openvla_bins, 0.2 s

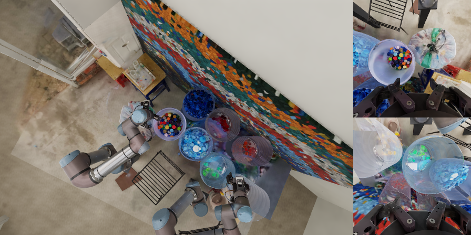R 415 408 1117, 20 -34 92, -90 -43 3, 88. L -176 -26 1194, 12 -7 99, -90 -44 8, 88. Camera 1569, 0 -9 -100

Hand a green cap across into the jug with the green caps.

128 128 128 128 128 128 255 166 132 151 117 120 129 255
